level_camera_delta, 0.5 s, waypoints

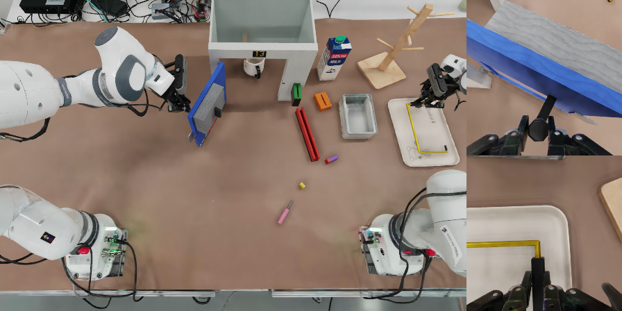R 758 992 604, -23 97 0, -5 -1 100, 16. L -171 833 501, 40 91 0, 5 -2 -100, 23. Camera 1043, -1 94 35, 100 1 0

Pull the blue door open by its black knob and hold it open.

R500500500500500500484 L492500506500498501477
